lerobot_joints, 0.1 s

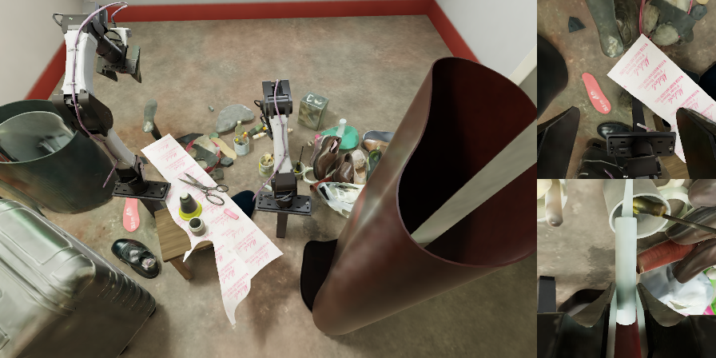R joints 13 142 88 -43 14 -21, 363 -251 200, -5 -26 -96, 57 -80 19, 16. L joints 10 86 110 -86 6 9, 281 320 614, 47 -1 -88, -1 -100 1, 87. Camera -515 -279 1264, 54 6 -84, 11 -99 0
{"right_j1.pos": 13.0, "right_j2.pos": 141.5, "right_j3.pos": 87.5, "right_j4.pos": -42.5, "right_j5.pos": 14.3, "right_j6.pos": -20.9, "right_grip.pos": 19, "left_j1.pos": 10.2, "left_j2.pos": 86.0, "left_j3.pos": 110.1, "left_j4.pos": -86.2, "left_j5.pos": 5.5, "left_j6.pos": 9.3, "left_grip.pos": 100}

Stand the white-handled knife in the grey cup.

{"right_j1.pos": 12.7, "right_j2.pos": 142.6, "right_j3.pos": 87.9, "right_j4.pos": -46.6, "right_j5.pos": 15.5, "right_j6.pos": -22.4, "right_grip.pos": 0, "left_j1.pos": 10.2, "left_j2.pos": 86.0, "left_j3.pos": 110.1, "left_j4.pos": -86.2, "left_j5.pos": 5.5, "left_j6.pos": 9.3, "left_grip.pos": 100}
